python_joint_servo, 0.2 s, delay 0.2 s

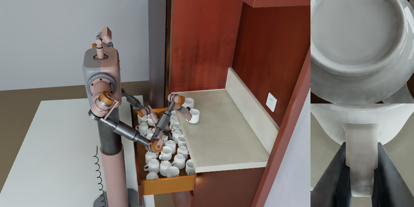R joints 143 -83 -130 -86 33 89 15, 551 -84 276, 49 28 -83, 50 -87 0, 9. L joints -92 -102 151 -79 13 52 -15, 416 -86 65, 41 -49 -77, -77 -64 -1, 78. Camera 111 -1554 1440, 12 82 -56, 99 -14 0
right.servo_j([2.503, -1.446, -2.273, -1.505, 0.568, 1.546, 0.269])
right.gripper.move(0.009)
left.servo_j([-1.614, -1.784, 2.636, -1.372, 0.235, 0.900, -0.254])
left.gripper.move(0.078)

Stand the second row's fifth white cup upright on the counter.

right.gripper.move(0.000)
left.servo_j([-1.641, -1.784, 2.646, -1.332, 0.225, 0.870, -0.283])
